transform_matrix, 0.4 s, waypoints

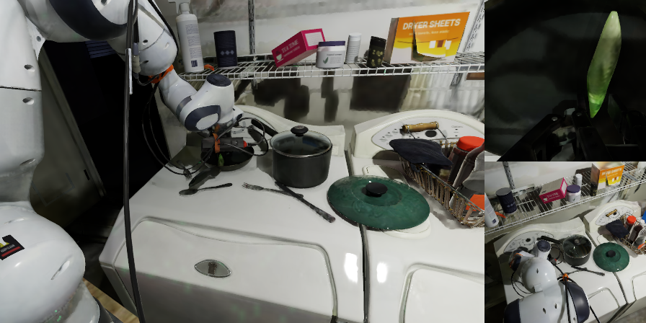R 637 116 22, 30 30 -91, -56 82 9, 25. Camera -17 -374 460, 74 45 -50, 48 -87 -6
matrix: -0.775 -0.559 0.296 0.637 -0.478 0.824 0.304 0.116 -0.414 0.094 -0.906 0.022; gripper: 0.025

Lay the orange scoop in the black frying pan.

matrix: -0.759 -0.576 0.303 0.648 -0.485 0.811 0.328 0.122 -0.435 0.102 -0.895 0.024; gripper: 0.036
